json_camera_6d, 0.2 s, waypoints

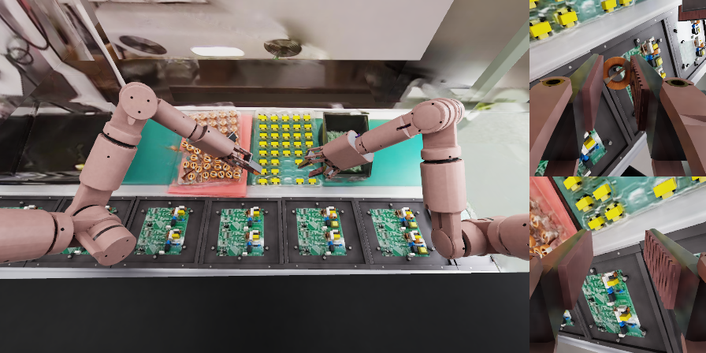R 126 -21 677, -50 25 83, 77 58 28, 36. L -30 -23 658, 69 41 60, 67 -5 -74, 18. Base. Head 0 56. Camera 711, 0 -57 -82
{"right": {"position": [0.126, -0.021, 0.677], "rotation": [0.410, -0.774, 0.482, 0.765, 0.580, 0.280], "gripper": 0.036}, "left": {"position": [-0.030, -0.023, 0.658], "rotation": [0.274, -0.911, 0.307, 0.674, -0.046, -0.737], "gripper": 0.018}, "base": [0.000, 0.000, 0.000], "head": [0.000, 0.976]}

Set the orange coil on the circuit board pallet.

{"right": {"position": [0.141, -0.010, 0.689], "rotation": [0.314, -0.892, 0.324, 0.893, 0.394, 0.219], "gripper": 0.038}, "left": {"position": [-0.031, -0.010, 0.667], "rotation": [0.260, -0.914, 0.311, 0.793, 0.018, -0.609], "gripper": 0.006}, "base": [0.000, 0.000, 0.000], "head": [0.000, 0.976]}
